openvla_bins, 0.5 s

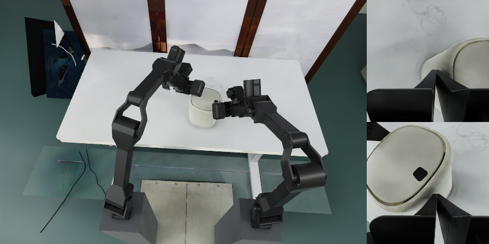R 162 -55 929, -46 -7 88, 88 -13 45, 0. L 32 -132 968, 49 23 84, 81 25 -54, 1. Camera 864, 2 -54 -84

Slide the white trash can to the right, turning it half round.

146 117 136 116 135 138 0 137 135 123 139 135 130 0
